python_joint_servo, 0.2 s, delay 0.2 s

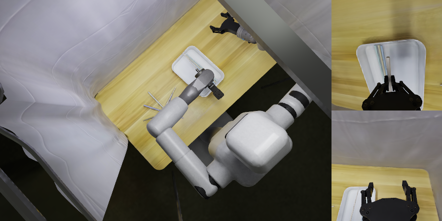R joints -9 65 14 -127 92 51 -35, 471 -325 332, 81 8 -58, 12 -99 2, 72. L joints -80 -1 109 -82 9 -4 -56, 315 -158 91, -1 -25 -97, 2 97 -25, 7. Camera 295 177 1457, 3 -3 -100, -68 -73 0
right.servo_j([-0.159, 1.130, 0.250, -2.214, 1.604, 0.890, -0.615])
right.gripper.move(0.072)
left.servo_j([-1.389, -0.025, 1.899, -1.425, 0.166, -0.073, -0.979])
left.gripper.move(0.007)

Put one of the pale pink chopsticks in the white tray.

left.servo_j([-1.260, -0.099, 1.882, -1.305, 0.241, -0.007, -0.980])
left.gripper.move(0.000)
